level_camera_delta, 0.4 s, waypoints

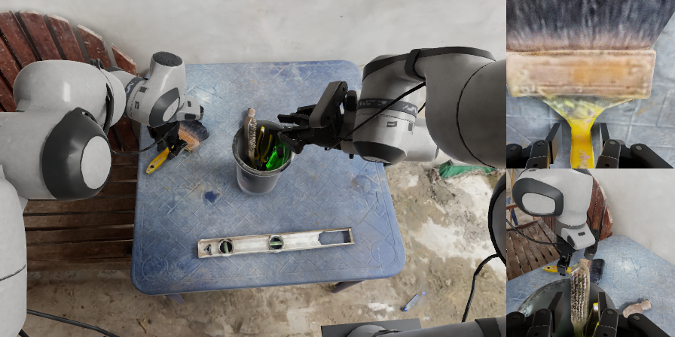R 94 727 453, -76 51 40, 50 6 87, 40. L -224 990 510, -15 97 -20, 80 0 -60, 44. Camera 1005, 4 91 42, 100 -5 0

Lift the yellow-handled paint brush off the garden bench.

R500496487497497503499 L500499498499500501456
